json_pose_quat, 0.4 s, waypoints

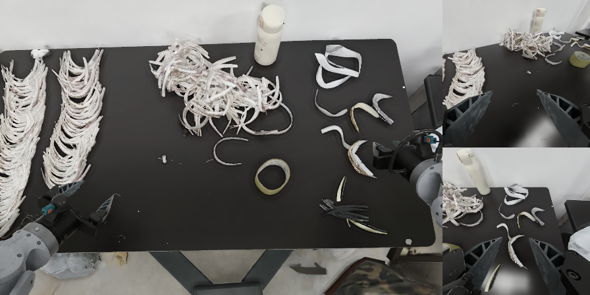R 420 -375 148, 68 6 -73, 3 -100 -5, 47. L 352 298 123, 69 -40 -60, -49 -87 1, 78. Camera 165 22 925, 33 -2 -94, -6 -100 0
{"right": {"position": [0.420, -0.375, 0.148], "rotation": [0.029, -0.930, -0.006, -0.367], "gripper": 0.047}, "left": {"position": [0.352, 0.298, 0.123], "rotation": [0.119, 0.866, -0.224, 0.431], "gripper": 0.078}}

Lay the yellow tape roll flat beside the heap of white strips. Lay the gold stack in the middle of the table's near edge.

{"right": {"position": [0.436, -0.370, 0.138], "rotation": [0.015, -0.937, 0.034, -0.348], "gripper": 0.040}, "left": {"position": [0.353, 0.246, 0.116], "rotation": [0.119, 0.866, -0.224, 0.430], "gripper": 0.072}}
